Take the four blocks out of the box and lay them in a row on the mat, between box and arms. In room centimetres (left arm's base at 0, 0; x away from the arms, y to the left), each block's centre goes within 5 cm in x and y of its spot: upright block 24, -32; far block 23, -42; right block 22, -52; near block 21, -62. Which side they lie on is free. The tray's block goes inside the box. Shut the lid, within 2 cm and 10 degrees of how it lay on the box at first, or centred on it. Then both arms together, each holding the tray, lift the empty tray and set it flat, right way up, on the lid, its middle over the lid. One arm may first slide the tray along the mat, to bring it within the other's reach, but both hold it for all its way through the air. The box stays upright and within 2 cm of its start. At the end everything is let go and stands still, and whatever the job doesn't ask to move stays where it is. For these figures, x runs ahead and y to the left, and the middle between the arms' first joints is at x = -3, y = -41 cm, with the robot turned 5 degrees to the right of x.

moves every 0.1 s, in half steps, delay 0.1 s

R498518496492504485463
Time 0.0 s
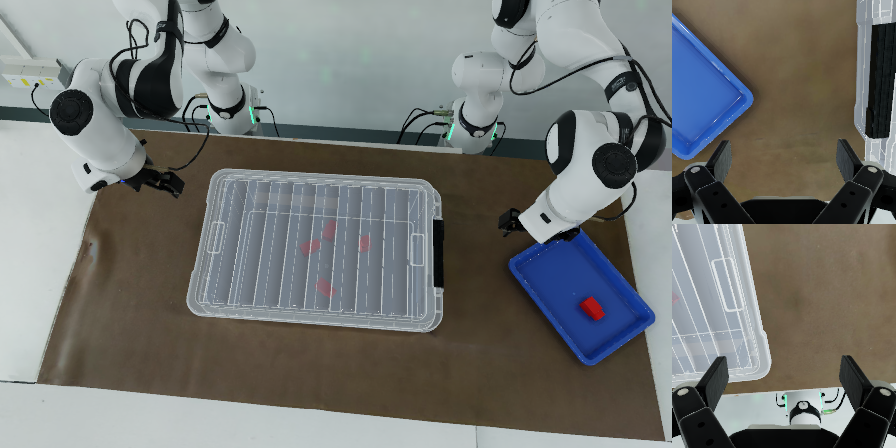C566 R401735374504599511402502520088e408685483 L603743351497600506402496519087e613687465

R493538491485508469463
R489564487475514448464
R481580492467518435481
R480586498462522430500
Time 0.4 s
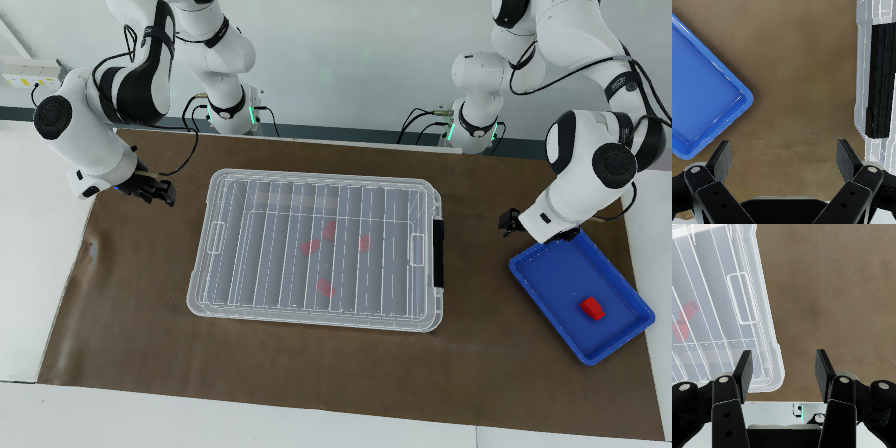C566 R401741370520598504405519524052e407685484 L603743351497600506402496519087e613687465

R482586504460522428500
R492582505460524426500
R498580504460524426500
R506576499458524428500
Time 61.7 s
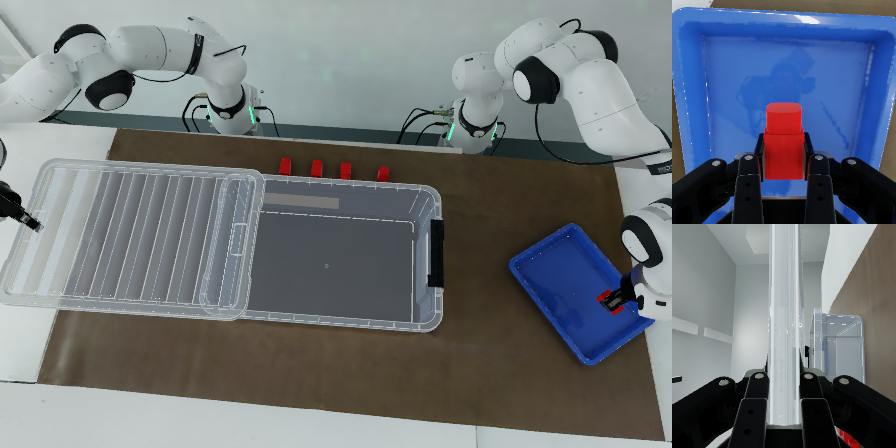C566 R315768367583489446512599497015e350730459 L672795328500600501416500445031e625703436

L494378503
L486334503
L433334515
L386356526
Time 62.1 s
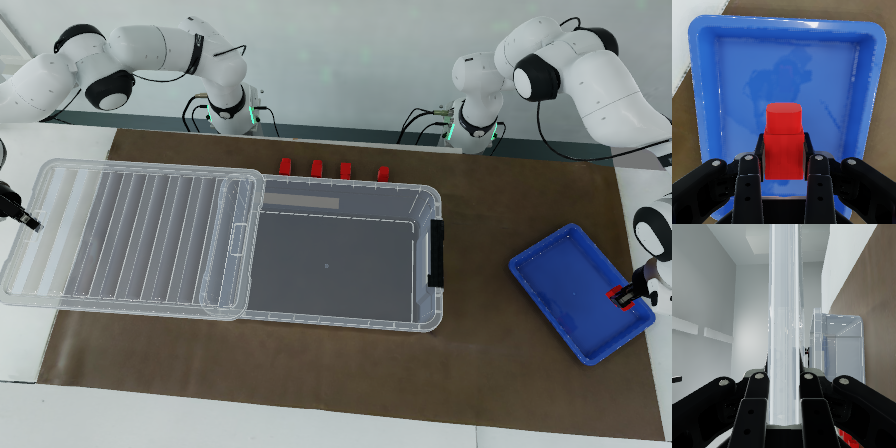C566 R315768367583489446512599497015e350730459 L672780328500600502416501445031e625702438

L335414537
L304462545
L290496554
L289510562
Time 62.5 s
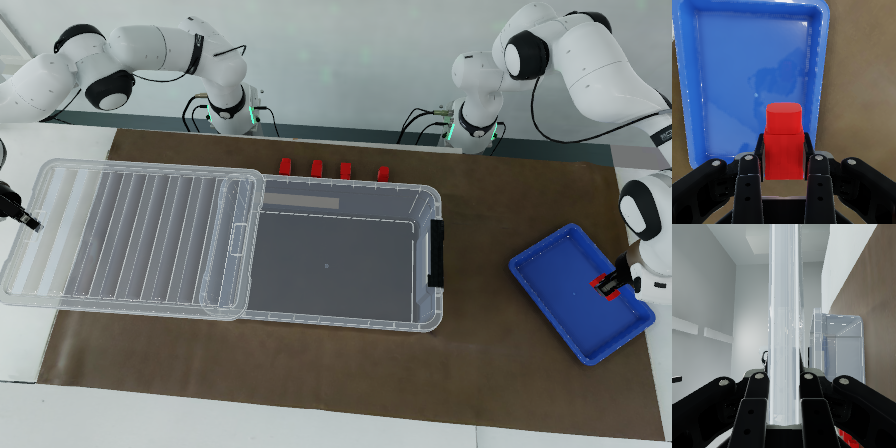C566 R315768367583489446512599497015e350730459 L649764330501600501417502445031e619696445

L293510562
L297506561494502503490
L301502561492502503490
L303502561492502503490
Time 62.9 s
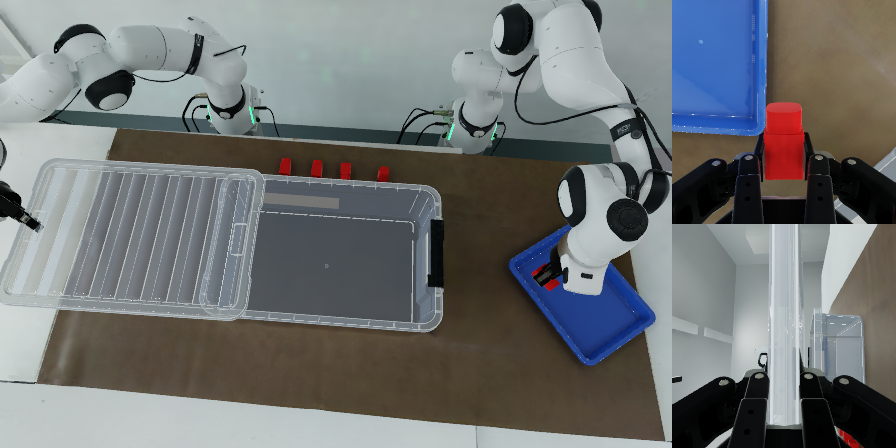C566 R315768367583489446512599497015e350730459 L617765336501600503417502445031e613691454

L303502559494502503490
L305502557494502501490
L304502553494502501490
L304502551494502501490
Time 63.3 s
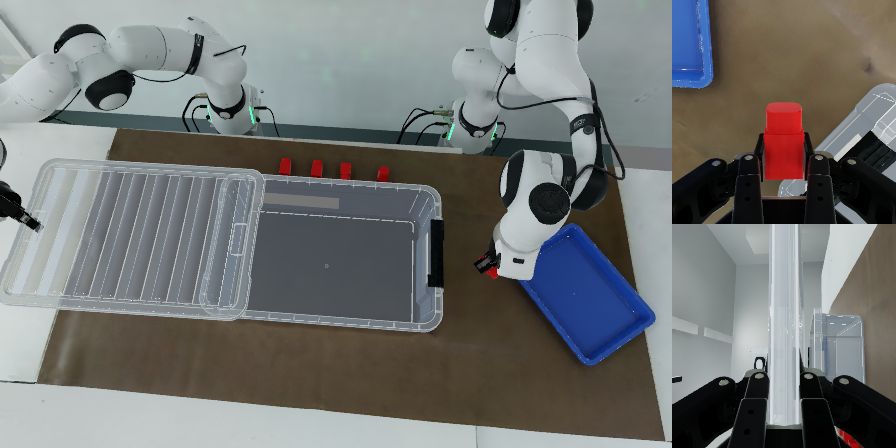C566 R315768367583489446512599497015e350730459 L586765344500600503417502445031e608689459

L306502548494502503490
L308502544494502503490
L307502538494502503490
L302502531
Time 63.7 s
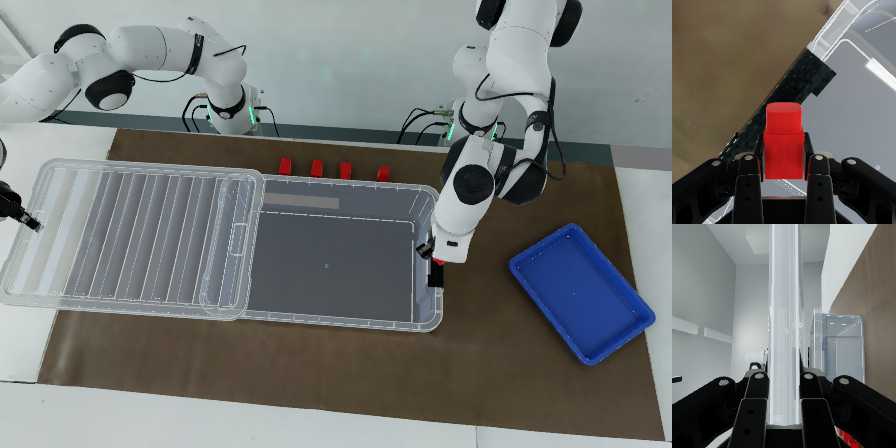C566 R315768367583489446512599497015e350730459 L555765352500600502417501445031e603689460

L309534522
L319566517
L372626505
L419670494
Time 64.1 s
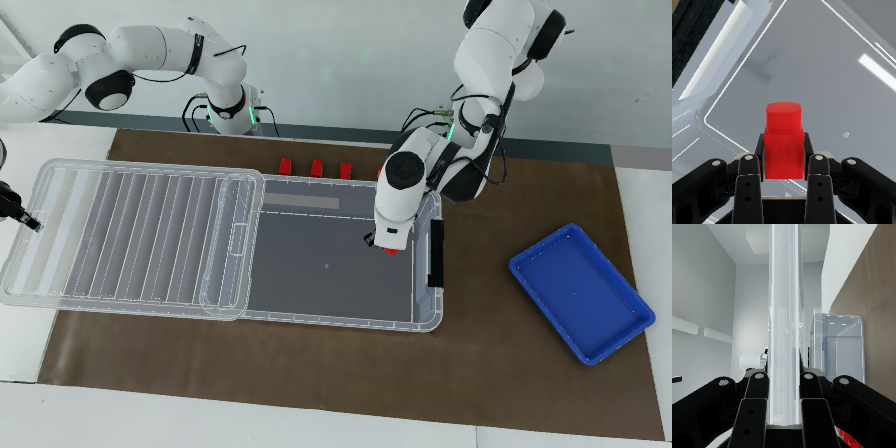C566 R315768367583489446512599497015e350730459 L528769359501600501417501445031e596692457

L465696490
L489704493
L500674502
L503640506
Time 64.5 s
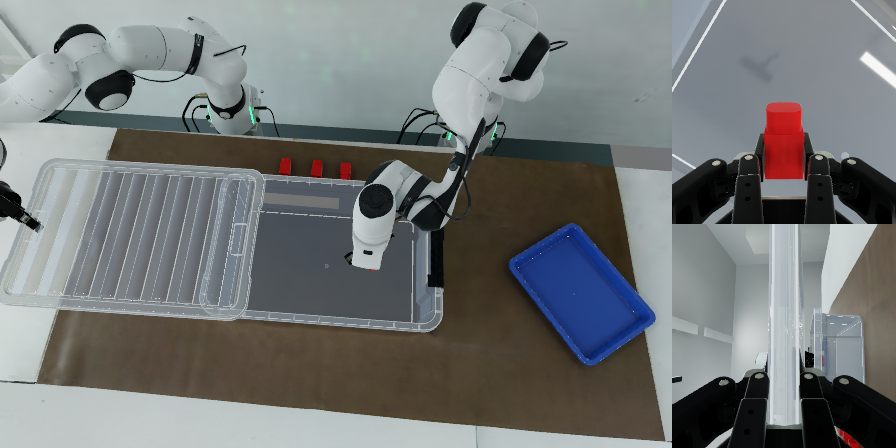C566 R315768367583489446512599497015e350730459 L520798357501600501416502445031e589698449

L503598506
L500572504
L500540502
L500518502
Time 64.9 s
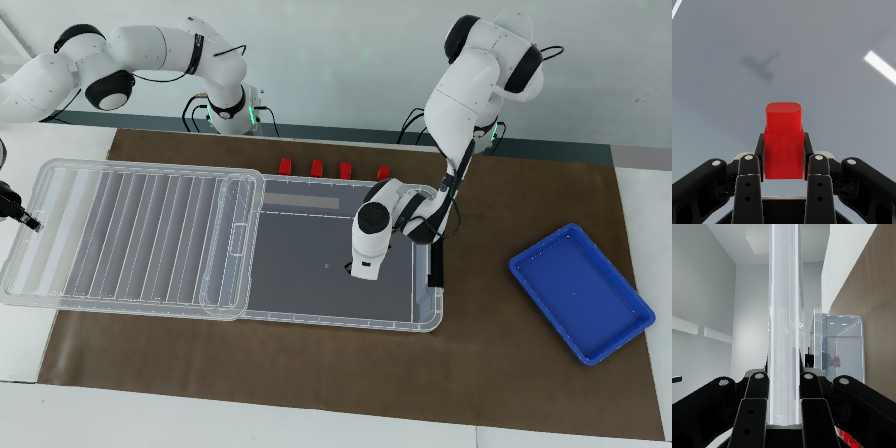C566 R315768367583489446512599497015e350730459 L521816357501600502416502445031e587702444

L500504502496500502520
L500504502496500502520
L500504502496500502520
L500504502496500502514
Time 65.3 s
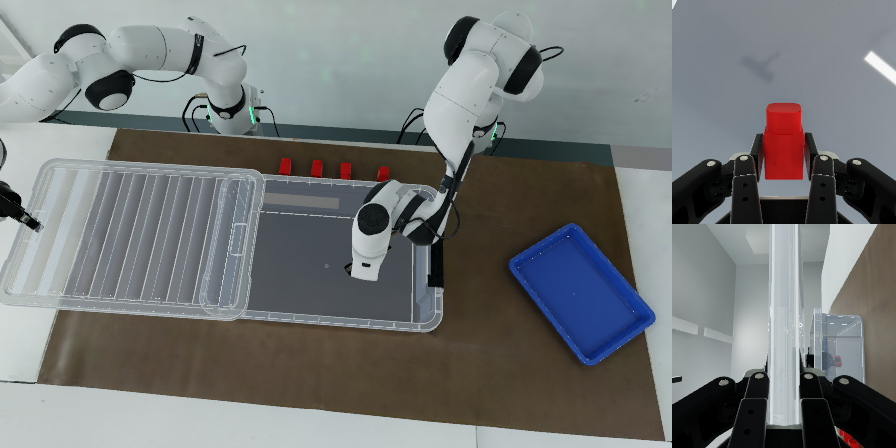C566 R315768367583489446512599497015e350730459 L521816357501600502416502445043e586703444

L498472504
L500436504
L501374506
L503322508
